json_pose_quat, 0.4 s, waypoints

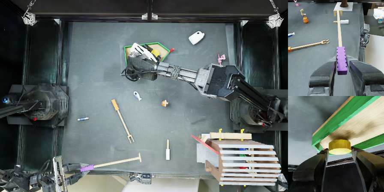R 253 -28 33, 39 -39 -83, 69 73 -1, 39. L -248 240 129, 20 -93 -31, -98 -21 -1, 16. Camera -6 -1 870, 7 2 -100, 2 -100 -2
{"right": {"position": [0.253, -0.028, 0.033], "rotation": [0.266, 0.352, 0.890, -0.112], "gripper": 0.039}, "left": {"position": [-0.248, 0.240, 0.129], "rotation": [0.368, 0.625, -0.511, 0.461], "gripper": 0.016}}

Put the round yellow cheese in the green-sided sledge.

{"right": {"position": [0.259, -0.032, 0.023], "rotation": [0.269, 0.359, 0.886, -0.116], "gripper": 0.029}, "left": {"gripper": 0.000}}
